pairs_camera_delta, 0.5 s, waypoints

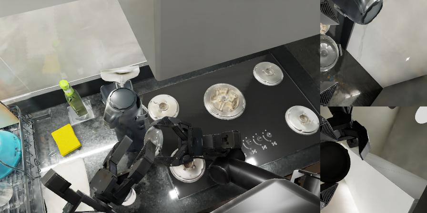R -19 86 576, -79 -12 -60, -3 -97 23, 78. L -42 72 560, 51 -77 39, 60 -1 -80, 101. Camera 861, 0 -48 -88

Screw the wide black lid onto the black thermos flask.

R: rotation rx=+0.0 ry=-0.1 rz=+0.1 grip=-40 | L: position x=+18 y=+3 z=+12 rotation rx=+8.8 ry=+1.3 rz=+7.1 grip=+1
